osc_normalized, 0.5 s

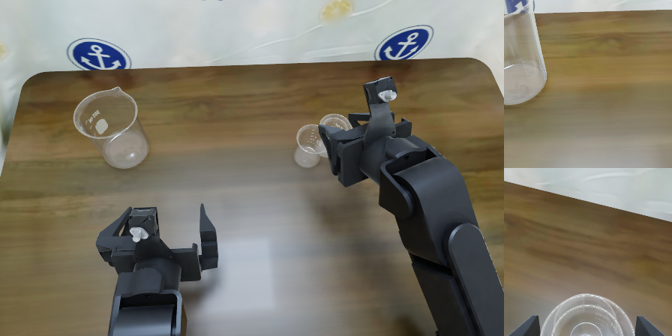R 548 -30 165, 81 29 -50, 34 -94 0, 49. L 441 228 117, 92 -1 -39, -1 -100 0, 99. Camera 279 135 610, 42 -7 -91, -7 -100 4

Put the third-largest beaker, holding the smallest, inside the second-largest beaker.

[0.175, -0.008, -0.277, 0.001, 0.001, 0.002, 0.25, 0.000, 0.000, 0.000, 0.000, 0.000, 0.000, -0.99]
